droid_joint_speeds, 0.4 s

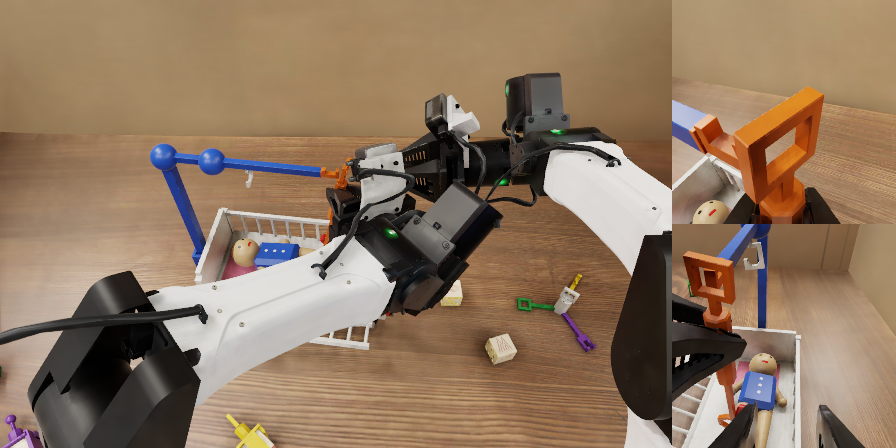R joints 6 118 94 -26 -75 -52, 451 -40 237, 7 98 -19, 100 -6 7, 26. L joints -49 113 88 -29 -75 -42, 412 28 232, 83 52 -22, 49 -85 -19, 14. Camera 7 -5 703, 60 6 -80, 5 -100 -4

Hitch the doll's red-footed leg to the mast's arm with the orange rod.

[0.00, 0.00, 0.00, 0.00, 0.00, 0.00, 0.71, 0.02, -0.01, 0.00, -0.03, 0.04, -0.05, 1.00]
